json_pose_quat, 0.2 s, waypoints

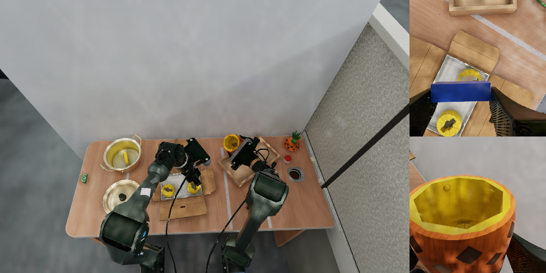R 435 -192 104, 83 45 -33, 56 -62 55, 82. L 279 0 170, 15 -25 -96, -84 -55 1, 56. Camera -122 -37 1001, 56 -2 -83, -3 -100 0
{"right": {"position": [0.435, -0.192, 0.104], "rotation": [0.038, 0.691, 0.435, 0.575], "gripper": 0.082}, "left": {"position": [0.279, 0.000, 0.170], "rotation": [0.075, 0.871, -0.469, 0.128], "gripper": 0.056}}

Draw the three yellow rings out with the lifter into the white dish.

{"right": {"rotation": [0.038, 0.691, 0.435, 0.576], "gripper": 0.060}, "left": {"position": [0.294, -0.021, 0.199], "rotation": [0.107, 0.888, -0.403, 0.191], "gripper": 0.040}}
